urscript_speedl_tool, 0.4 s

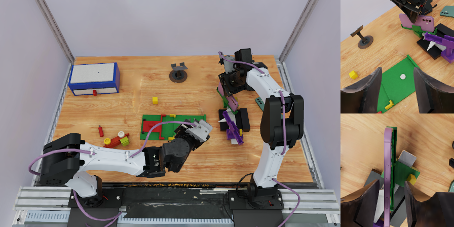R 244 854 633, -21 87 44, 89 -1 45, 35. L 73 729 402, 50 9 86, 80 32 -50, 42. Camera 958, -2 85 52, 100 2 0

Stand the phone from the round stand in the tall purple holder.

speedl(in_tool([-0.002, 0.001, -0.002, 0.00, -0.01, 0.00]), a=5) # right
rq_move(153) # right
speedl(in_tool([0.000, 0.000, 0.000, 0.00, 0.00, 0.00]), a=5) # left
rq_move(135) # left
